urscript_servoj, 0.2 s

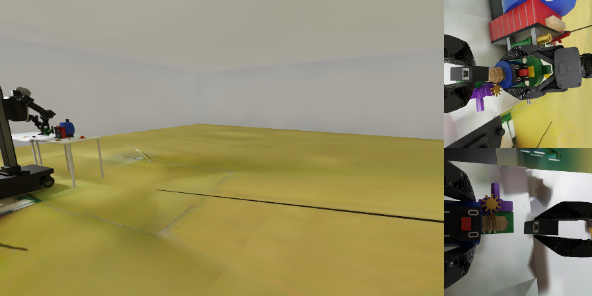R joints -49 -26 73 -116 -36 69 15, 325 82 114, 7 49 -87, 99 -10 2, 62. L joints -42 67 -75 -85 31 -25 -57, 344 184 147, -12 -82 -56, -98 20 -9, 22. Camera -1644 -3842 562, 90 38 -21, 39 -92 0
servoj([-0.8481, -0.4549, 1.2827, -2.0218, -0.6366, 1.2115, 0.2603]) # right
rq_move(84) # right
servoj([-0.7334, 1.1662, -1.3098, -1.4870, 0.5484, -0.4403, -0.9879]) # left
rq_move(194) # left

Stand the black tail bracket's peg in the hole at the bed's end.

rq_move(196) # right
servoj([-0.6748, 1.1698, -1.3221, -1.5189, 0.6372, -0.4125, -0.9151]) # left
rq_move(255) # left
